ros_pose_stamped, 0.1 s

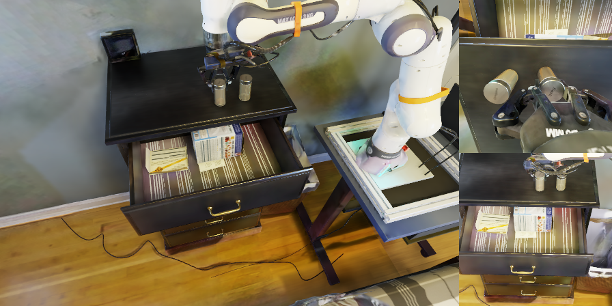R 628 -221 69, -1 2 -100, 100 2 -1, 45. Camera 785 508 658, -16 -59 -79, -97 24 2
pose: {position: {x: 0.6280, y: -0.2214, z: 0.0695}, orientation: {x: -0.701, y: -0.713, z: -0.003, w: 0.011}}
gripper: {position: 0.0448}

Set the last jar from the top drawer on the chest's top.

pose: {position: {x: 0.6342, y: -0.2267, z: 0.0645}, orientation: {x: -0.705, y: -0.710, z: -0.003, w: 0.002}}
gripper: {position: 0.0048}
